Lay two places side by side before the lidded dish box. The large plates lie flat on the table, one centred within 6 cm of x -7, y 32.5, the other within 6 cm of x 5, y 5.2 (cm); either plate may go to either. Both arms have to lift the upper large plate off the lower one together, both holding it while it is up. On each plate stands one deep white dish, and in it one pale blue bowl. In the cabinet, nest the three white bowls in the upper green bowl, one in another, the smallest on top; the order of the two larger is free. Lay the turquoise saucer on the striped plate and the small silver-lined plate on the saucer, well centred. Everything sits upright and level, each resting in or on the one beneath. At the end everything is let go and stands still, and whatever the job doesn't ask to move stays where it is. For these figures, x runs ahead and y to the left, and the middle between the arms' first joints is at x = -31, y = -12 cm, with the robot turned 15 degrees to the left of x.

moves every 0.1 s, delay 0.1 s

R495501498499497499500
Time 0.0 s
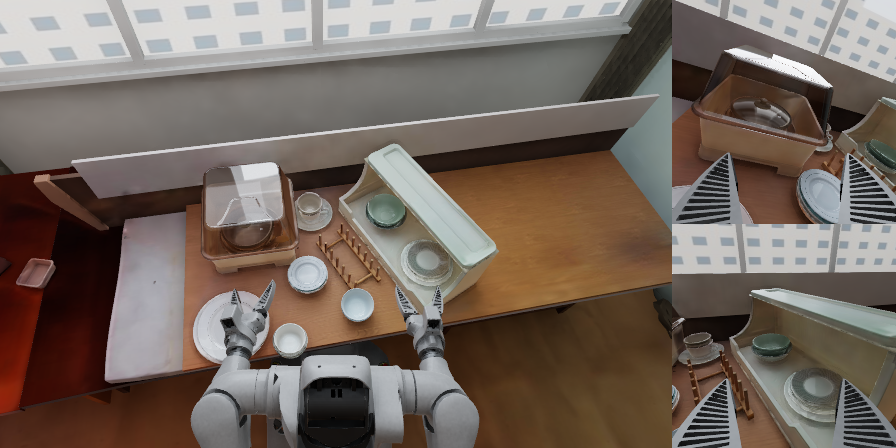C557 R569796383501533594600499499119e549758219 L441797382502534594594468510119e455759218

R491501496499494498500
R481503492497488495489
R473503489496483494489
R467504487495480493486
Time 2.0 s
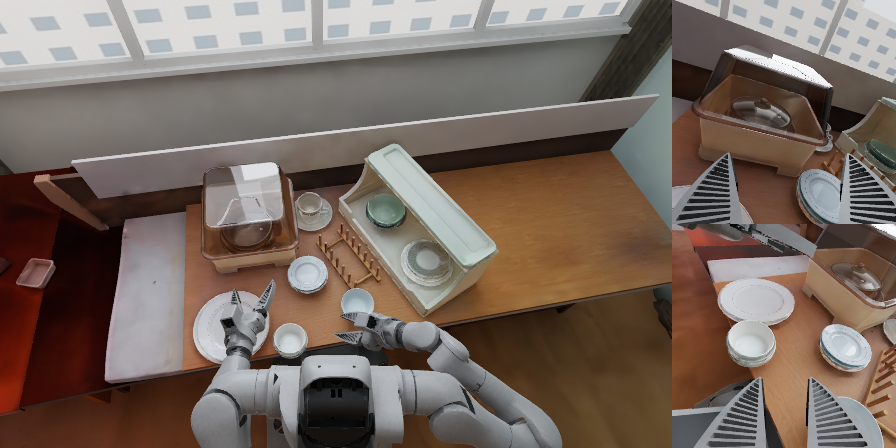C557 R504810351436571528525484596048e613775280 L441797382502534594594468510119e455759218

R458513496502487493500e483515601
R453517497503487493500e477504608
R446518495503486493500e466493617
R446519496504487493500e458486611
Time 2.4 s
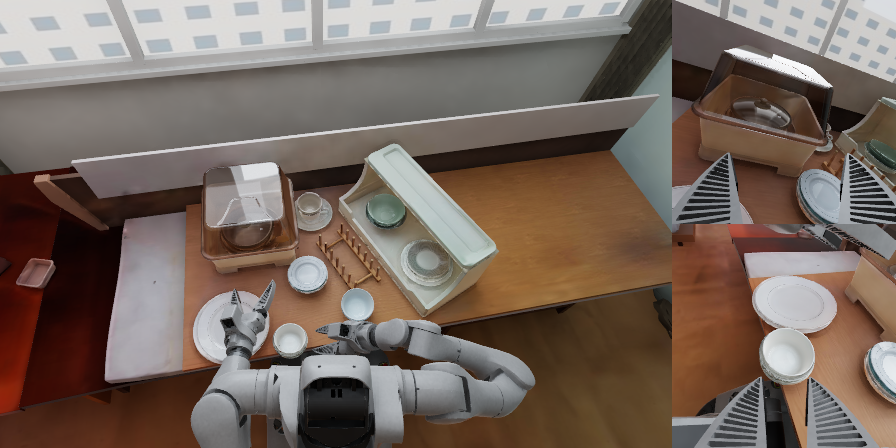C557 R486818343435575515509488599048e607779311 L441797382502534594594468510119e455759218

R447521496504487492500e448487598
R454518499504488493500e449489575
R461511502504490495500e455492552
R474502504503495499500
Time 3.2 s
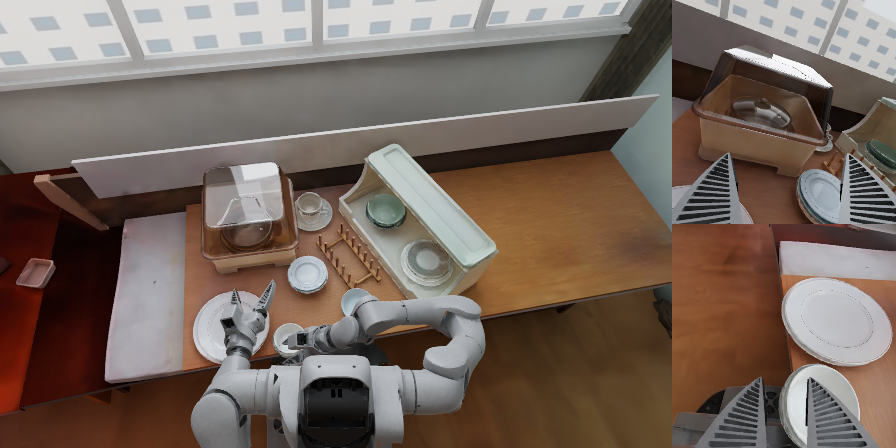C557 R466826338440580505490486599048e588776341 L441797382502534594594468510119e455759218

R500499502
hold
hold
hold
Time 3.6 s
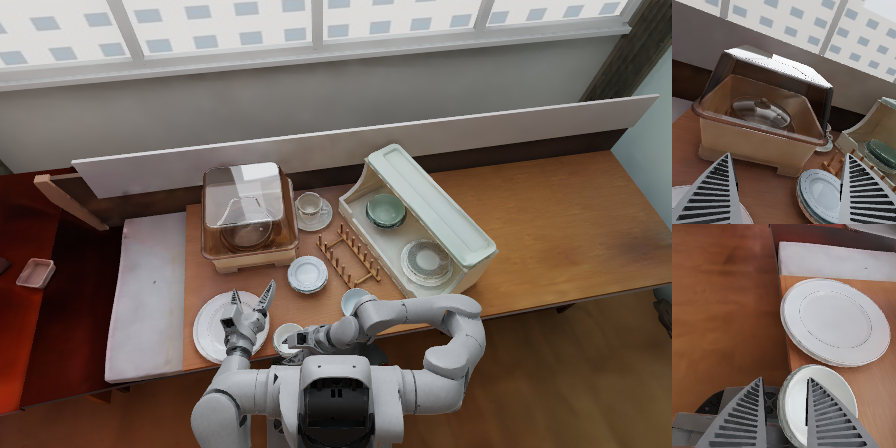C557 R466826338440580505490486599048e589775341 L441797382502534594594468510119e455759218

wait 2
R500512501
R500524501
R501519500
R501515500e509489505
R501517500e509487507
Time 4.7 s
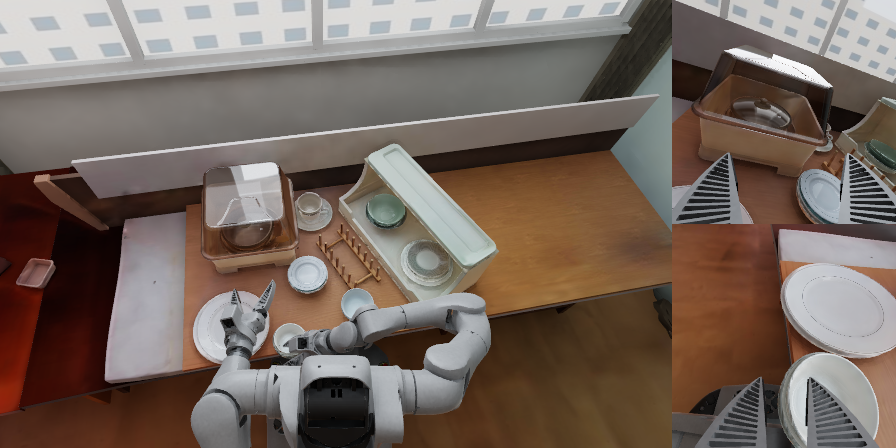C557 R466839339440580506491486599048e594771341 L441797382502534594594468510119e455759218

R501508498e502493505
R501507498e502492506
R499504504
R499505502
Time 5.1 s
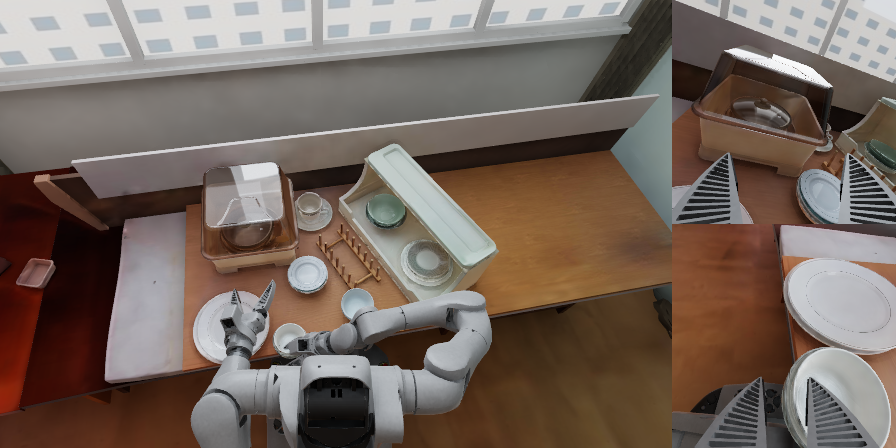C557 R466842339440580506491486599048e595770342 L441797382502534594594468510119e455759218

R500503500
R500503498
R500503498
R500503498500500500460
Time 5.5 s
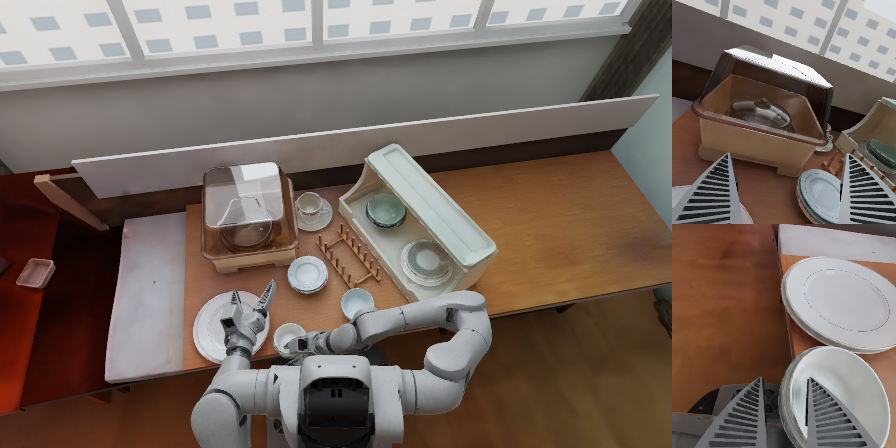C557 R466843340440580506491486599048e595770342 L441797382502534594594468510119e455759218

R500502498500500500460e500496503
R500501498500500500472e500496504
R501501498500500499488
R502502498500500499488
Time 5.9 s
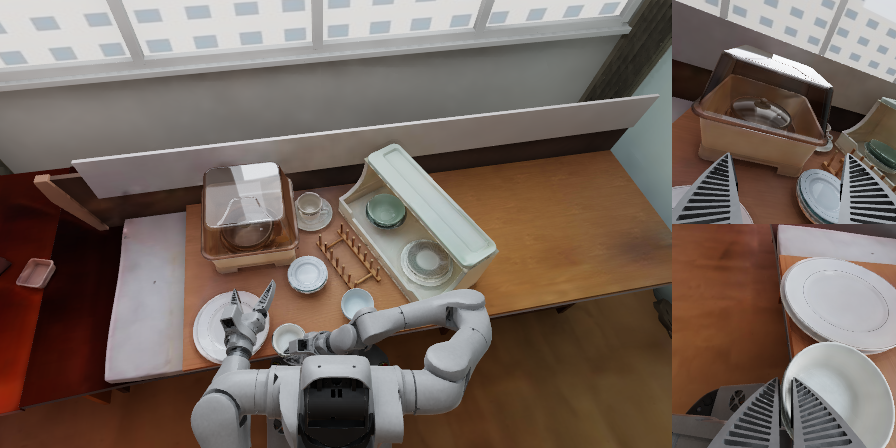C557 R465843340440580507491485599012e595769343 L441797382502534594594468510119e455759218

R502502497499499499489
R502502498
R502502498
R502502498
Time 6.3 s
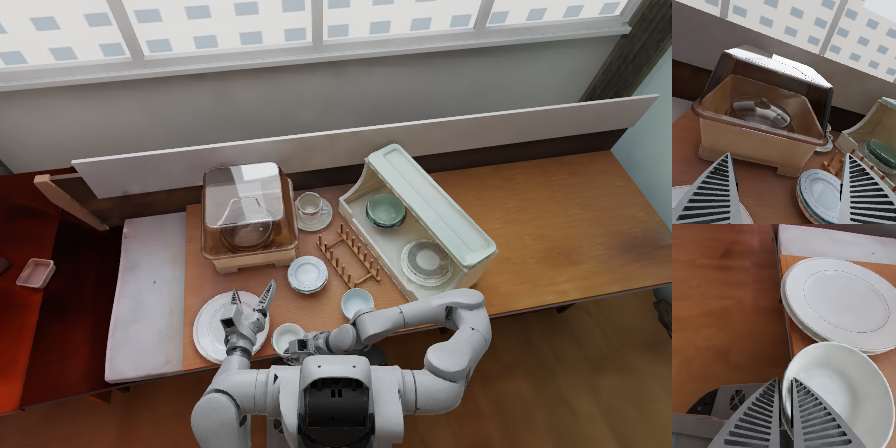C557 R465843340440580506491485598012e594769343 L441797382502534594594468510119e455759218

R502502498
R502502498
R502502498
R502502498
R502502498
R502502498
R502502498
R502502498
R502502498
R502502498
R502497498
R502492498
R501480499
R498470503
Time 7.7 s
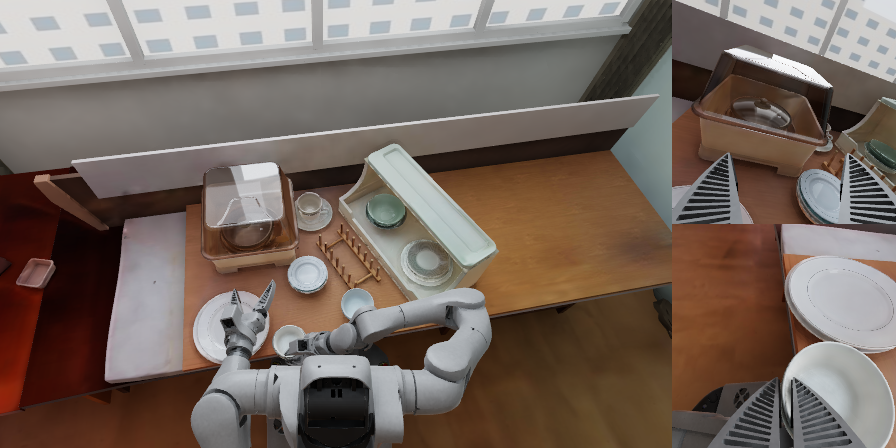C557 R467840338441581504490488599012e594768344 L441797382502534594594468510119e455759218

R497461503
R498457502
R498472503e496484515
R498489504e500489509
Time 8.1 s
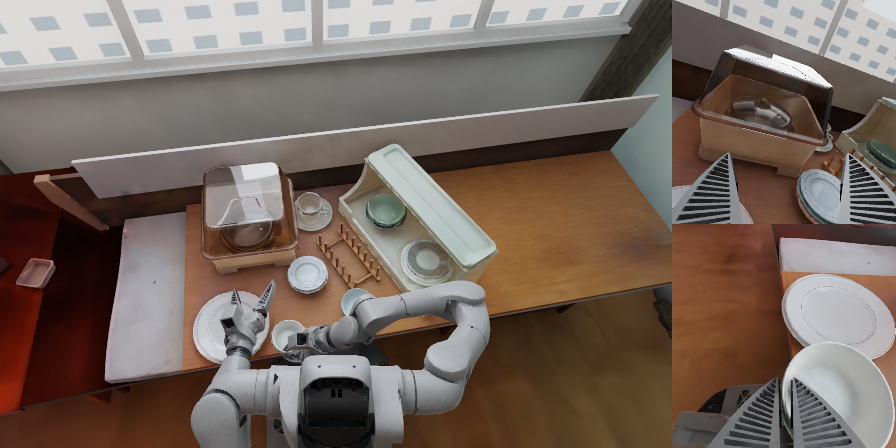C557 R466827338441581505490487599012e591765348 L441797382502534594594468510119e455759218

R498496504
R498497503
R498497502
R497497501
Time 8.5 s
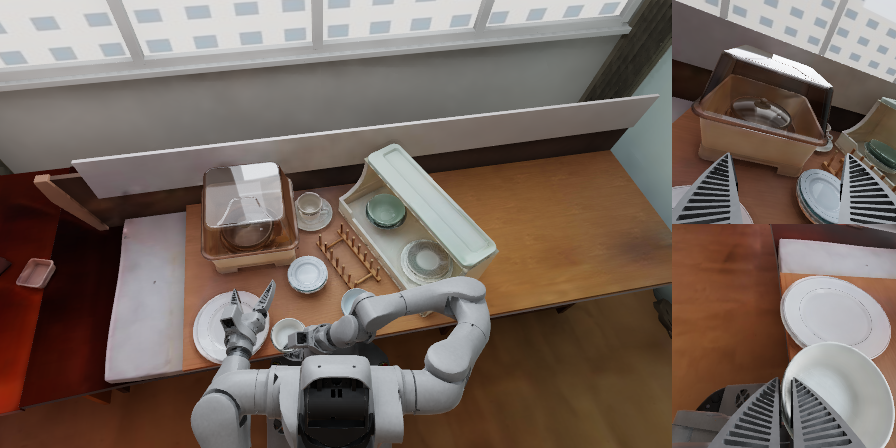C557 R466826338441581505490487599012e591763350 L441797382502534594594468510119e455759218

R498498501
hold
hold
hold
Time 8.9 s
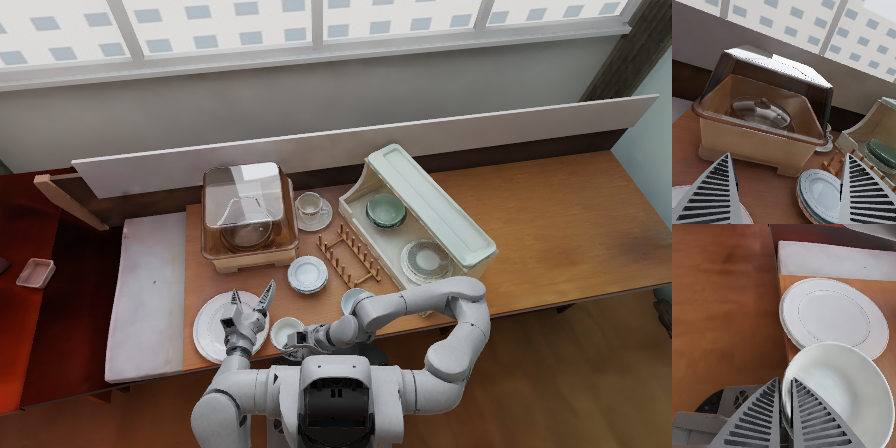C557 R466826339441580506490486599012e591763350 L441797382502534594594468510119e455759218

R500497506500502500490
R500495512500504500490
R500489531499509499490
R502485542498512498490e495476518
R503482557499515497490e495471521
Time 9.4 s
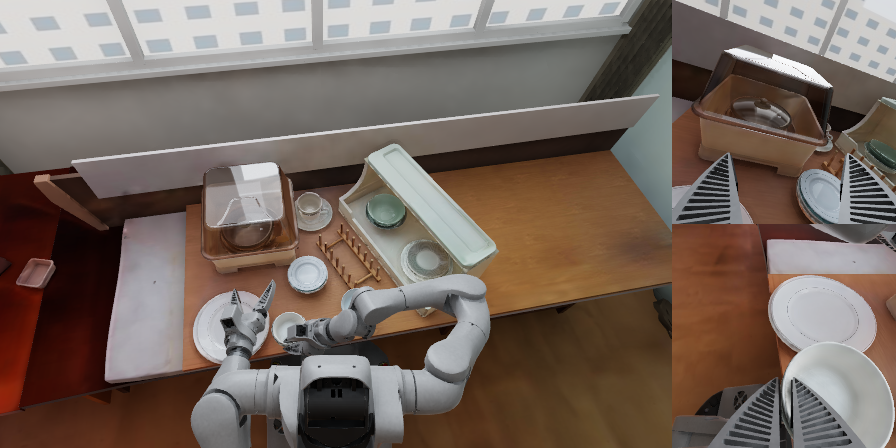C557 R467823347443582509501489599012e590760353 L441797382502534594594468510119e455759218

R505481564499517497490
R506482568499518497490
R509485565499518498490
R512486566500518498490
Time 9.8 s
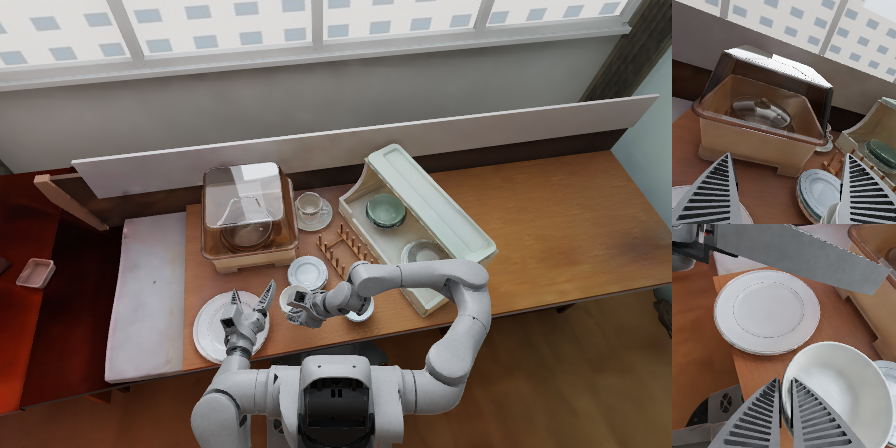C557 R469817371450585519524492597012e588751359 L441797382502534594594468510119e455759218

R515488565500518498490
R517489565501519499490
R519490564501519499490e501481506
R522492562501518499490e502481506
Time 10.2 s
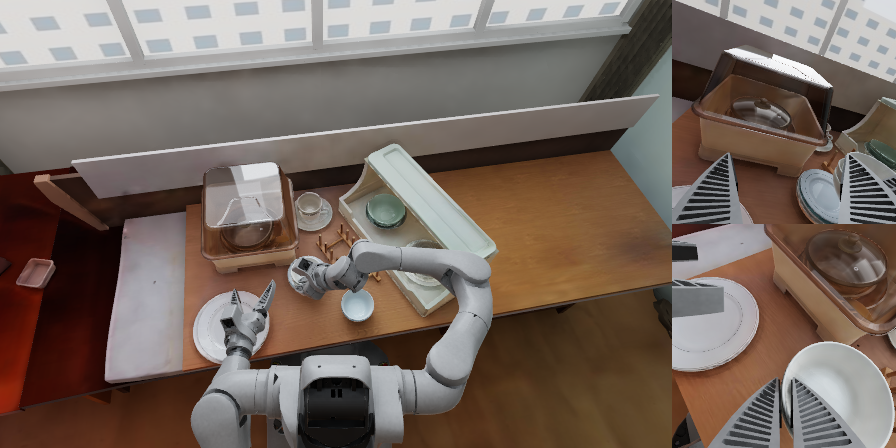C557 R476814396459586531548492587012e588745361 L441797382502534594594468510119e455759218

R525492563502518499490
R528494561502519499490
R530497558501519499490
R532498556501518499490
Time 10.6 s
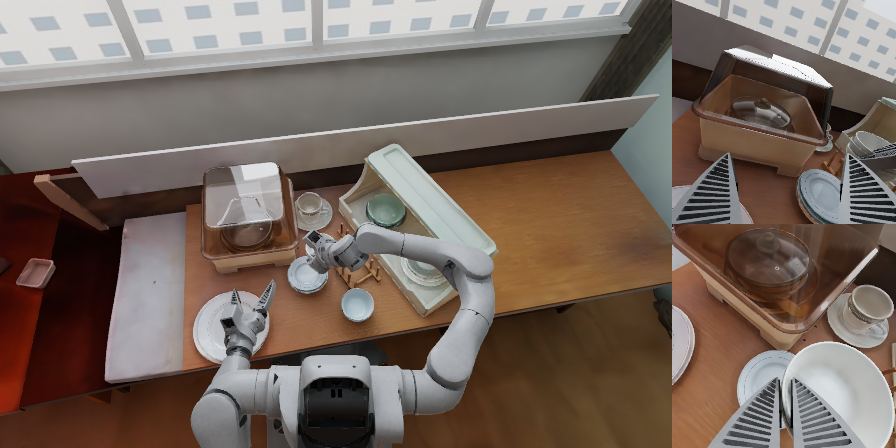C557 R486811420469586542568489572012e588740363 L441797382502534594594468510119e455759218

R533499555502518499490e500489503
R536500553502518500490e502489502
R537496554503518500490
R541500552503519500490
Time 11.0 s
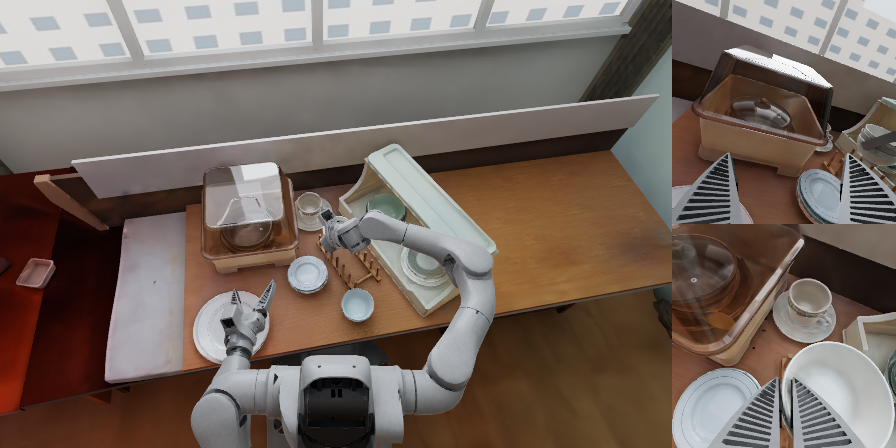C557 R500811441481584550584487552012e587738364 L441797382502534594594468510119e455759218

R542504548503519500490
R543507545503519500490
R545509544503519500490e498498501
R546511543503517500490e497497502
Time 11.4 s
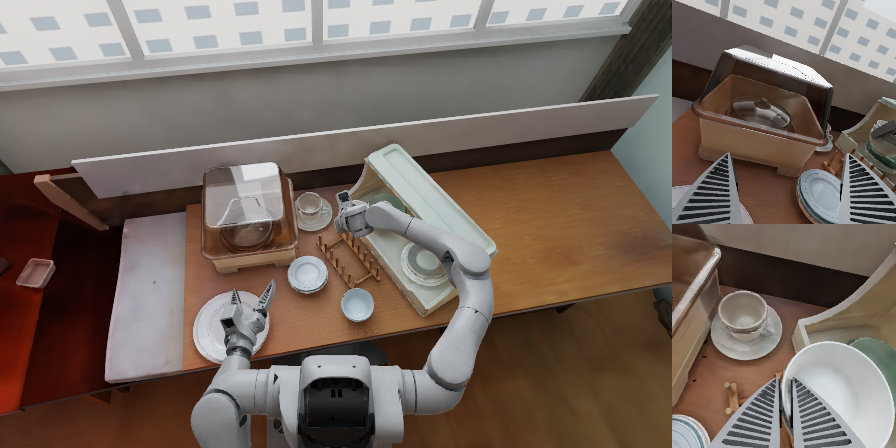C557 R518814460496582557595485528012e586739364 L441797382502534594594468510119e455759218

R544504545503515501490
R542505545503511501490
R540509543502507500490
R533519533
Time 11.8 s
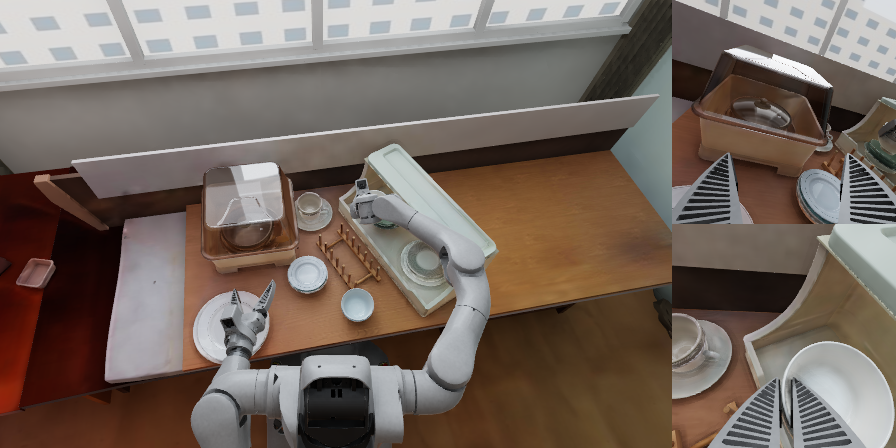C557 R534816478505580560598486511012e583739365 L441797382502534594594468510119e455759218

R527527524
R518534513
R514536507
R508530503
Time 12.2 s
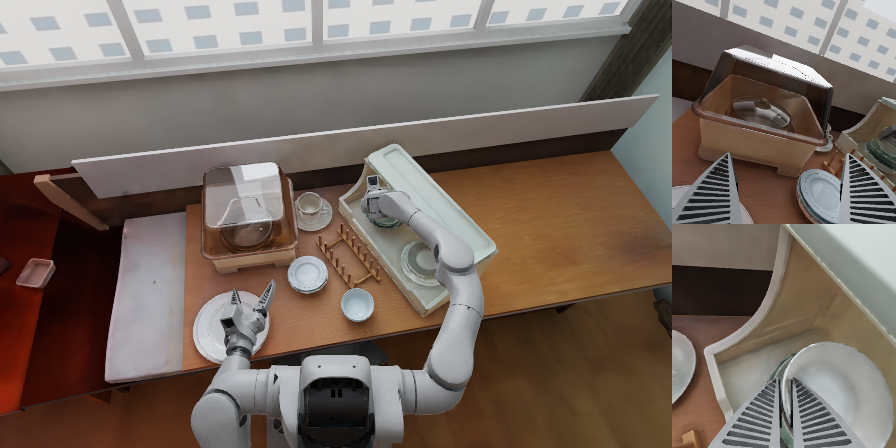C557 R542826486505580560598486511012e579742365 L441797382502534594594468510119e455759218

R506523501
R503517500
R503514500
R502509500
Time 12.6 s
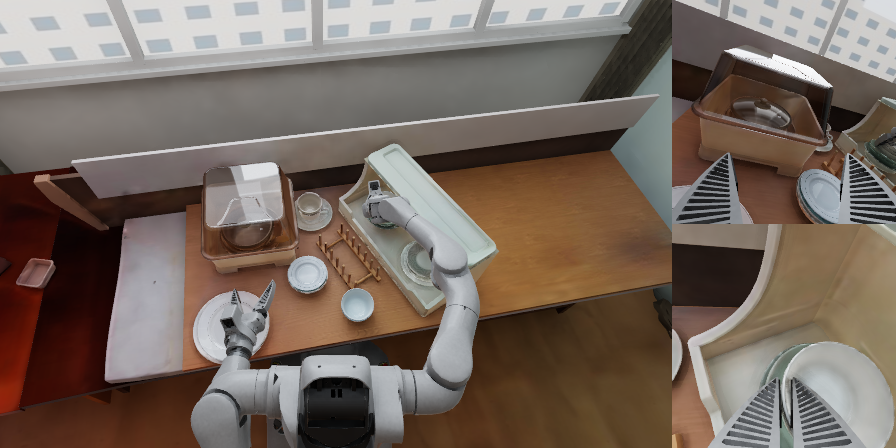C557 R544832487505580560598486510011e577745365 L441797382502534594594468510119e455759218

R501507499
R501505499
R502504499
R502503499
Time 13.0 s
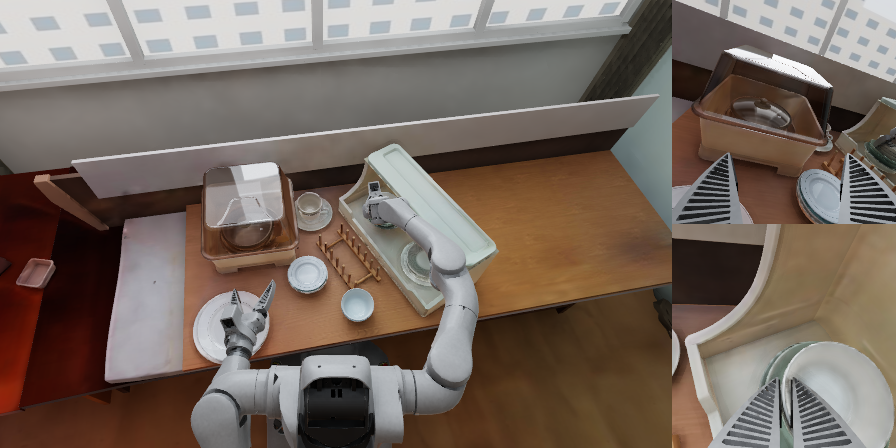C557 R544833487505580560598486511011e577745365 L441797382502534594594468510119e455759218

R502503499
R502503499
R501503499
R501503499
R500502498
R500502498
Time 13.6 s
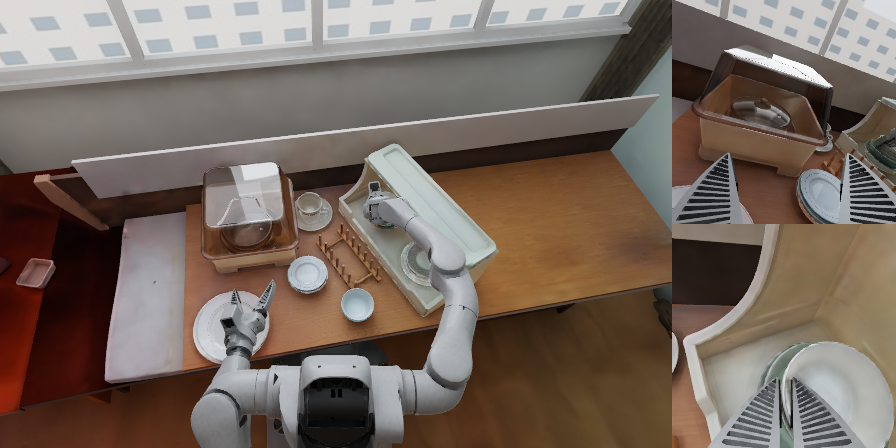C557 R544833487505580560598485510011e576745365 L441797382502534594594468510119e455759218

R500502498
R500502499
R500502499
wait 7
R500501499499500500514
R500501499499500500512
R500501498499500500511
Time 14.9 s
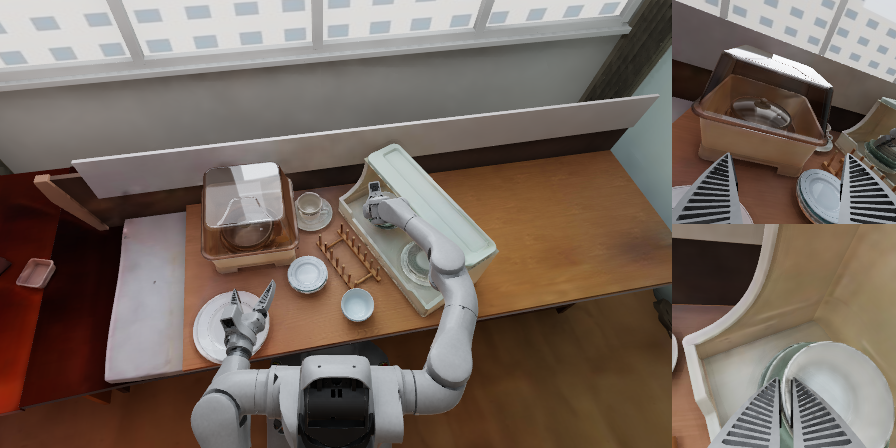C557 R545834487506580560598485510021e576745365 L441797382502534594594468510119e455759218

R498499500
R498499500
R498499500
hold
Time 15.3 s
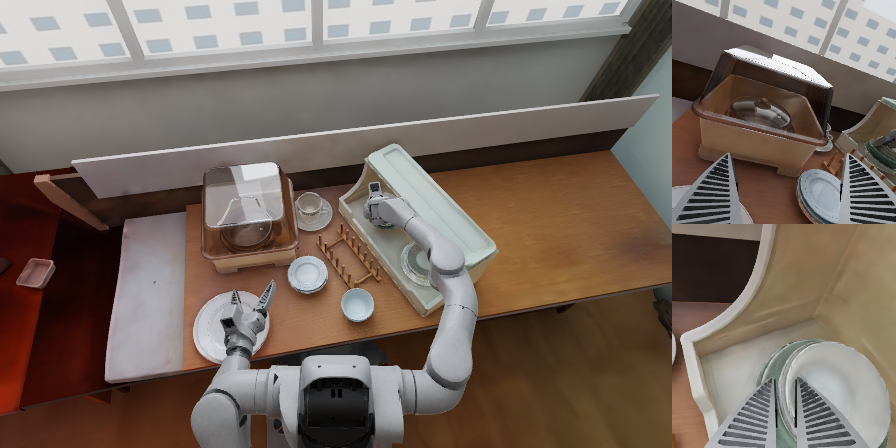C557 R544834486506580560598485510021e576745365 L441797382502534594594468510119e455759218

hold
hold
hold
R499487498
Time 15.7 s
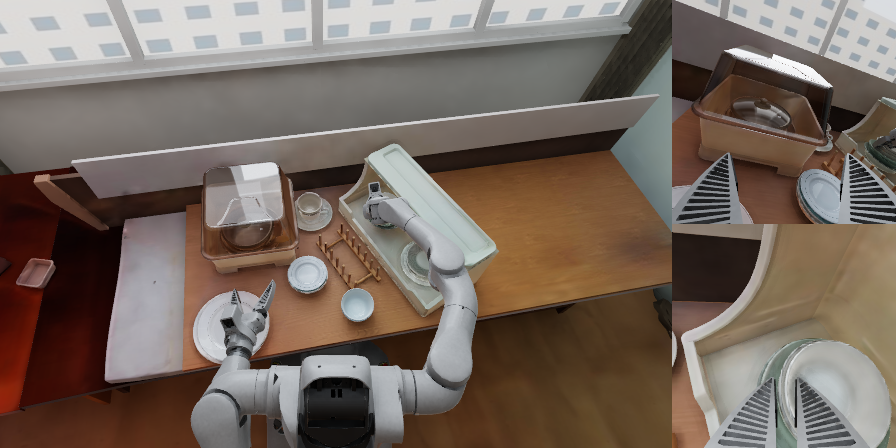C557 R544834486506580559598485510021e577745365 L441797382502534594594468510119e454759218

R499476496
R500468497 L501502500499499497500e484500498
R502467497 L503504501499498495500e480501498
R500468495 L507510502497497490484
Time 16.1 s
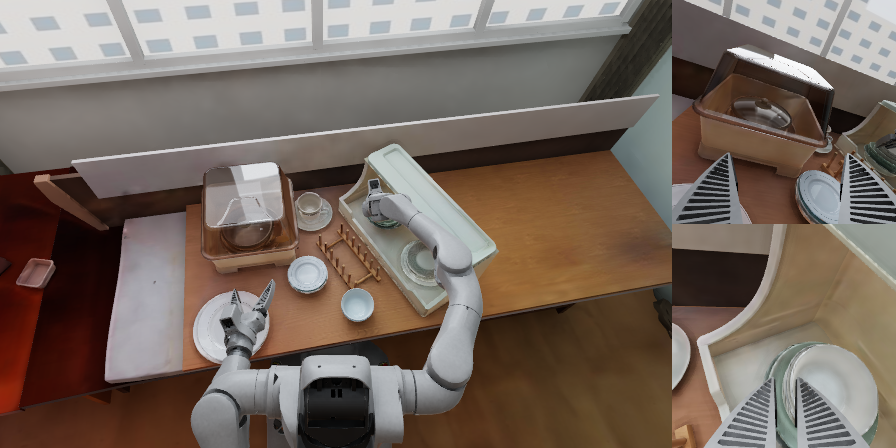C557 R542825484505581559598486511022e580741365 L441798382502534594593464512119e453760219

R499469494 L509513503496495485484
R484473485 L510515503496494482478e506512508
R471476477e507500498 L510514503496494481487e502511507
R465485472501493501495e511501496 L510517503495494482480
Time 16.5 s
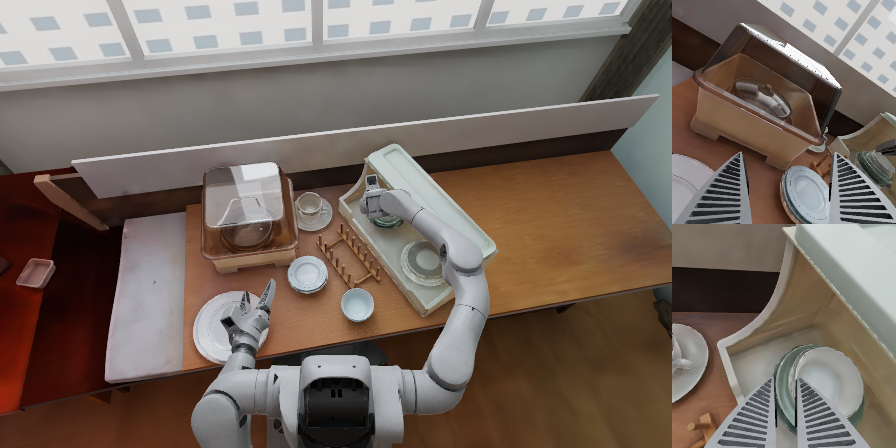C557 R535814477505580559598486511022e585738365 L445803384503538592580444520087e455763221

R468498470499488502495 L510517503495494482488
R468502466497485502489 L510516504496494481480e508511509
R463501463497482501493 L509516504495493481487e501510508
R461502463498482501495 L508517504495494482480
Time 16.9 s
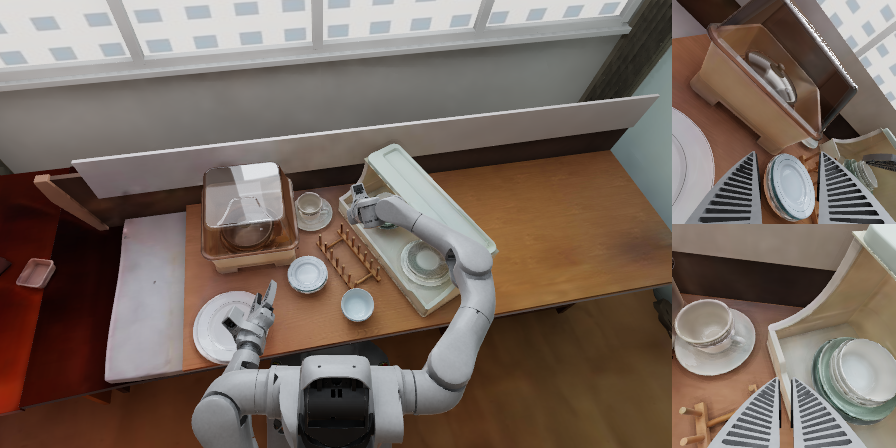C557 R519814462490583555594490532008e589738363 L450809385506543590560426531059e459767225

R462505464498482502500 L508515504496494482488
R463512464498482502494 L512519504496495482483e502510509
R464517464498483501500 L514521504495496482490e491512508
R464523463497484501500 L517528506495501484490
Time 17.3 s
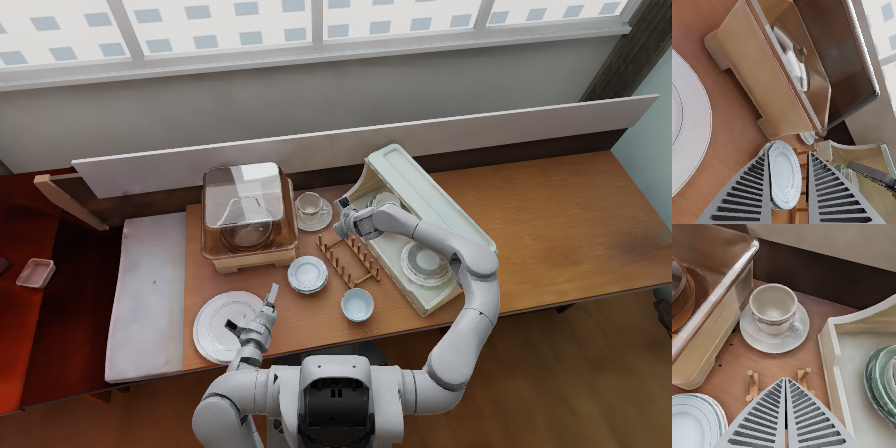C557 R503817448474583549583494555000e591739362 L455816386512546588537416539035e460772229

R464526464497484501500 L520531508496504485500
R469526468497485501500e493517498 L525532509497507487500
R473524471498487501500e493518498 L525531509497508489500e457519516
R478521476498490501500 L520527507498508491500e451515513
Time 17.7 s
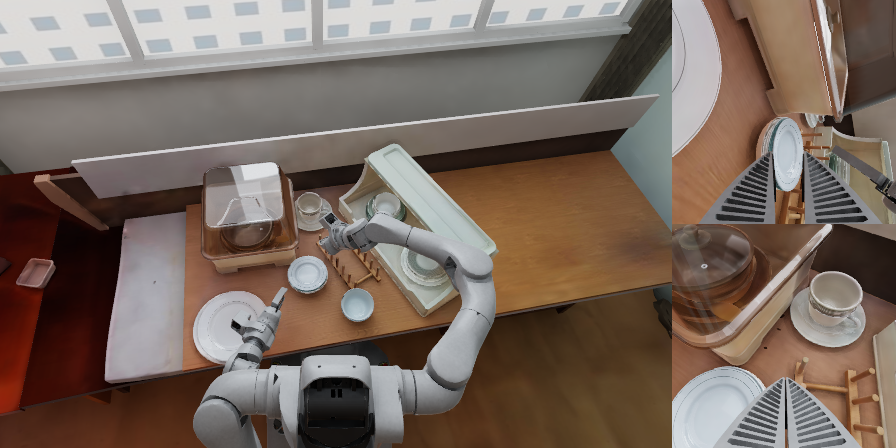C557 R490826436463584539570498571000e589742361 L464828389528546584522411541031e452779234

R482516481498492501500 L513525505498506494500
R490511489499495500500 L508516504499504496500
R495508494 L506508503500503497500e481504507
R499505497 L504503502e484501503
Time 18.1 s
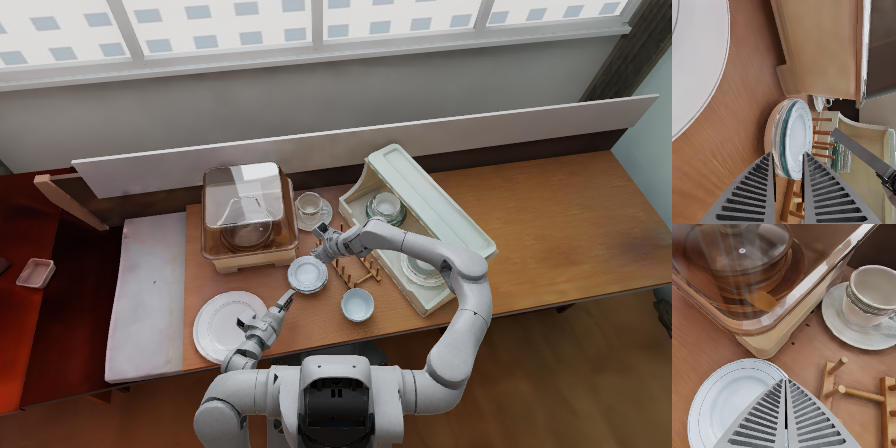C557 R484830430459585534564500577000e588745361 L468835391537545581519411541031e442783238

R501504500 L501502501
R502503501
R502503501
R502502502
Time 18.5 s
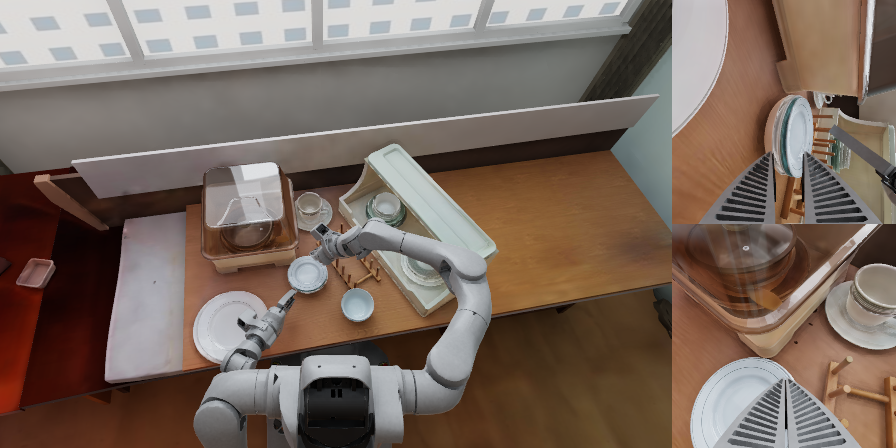C557 R484830429459585534564500577000e587745361 L469835391537545581519411541031e439783239

R502502502
R501501502
R501501502
hold
